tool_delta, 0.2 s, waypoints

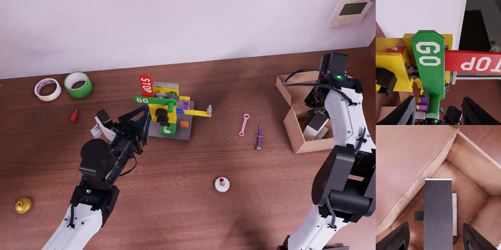R 408 765 461, 39 87 30, 73 -10 -68, 47. L -120 629 365, 45 4 89, 3 -100 2, 40. Camera 919, -2 88 47, 100 2 0

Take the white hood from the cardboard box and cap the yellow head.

R492497498501496500505 L500500500500500500501
